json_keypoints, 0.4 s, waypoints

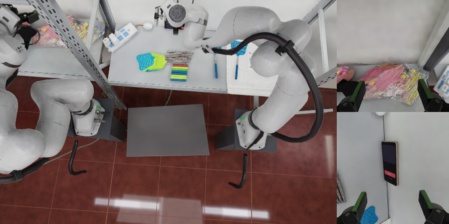R 501 8 196, 53 1 -85, 85 1 53, 91. L 352 684 387, 84 -1 -55, 0 -100 1, 91. Camera -275 4 1257, 23 1 -97, 8 -100 1
{"right": {"points": [438.4, 7.5, 298.3, 454.3, 8.0, 167.1, 548.4, 8.9, 225.2]}, "left": {"points": [251.2, 684.8, 452.4, 351.6, 628.6, 387.4, 351.9, 739.3, 386.5]}}

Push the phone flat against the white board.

{"right": {"points": [435.2, 0.6, 302.8, 449.5, 0.8, 171.4, 544.5, 1.1, 228.4]}}
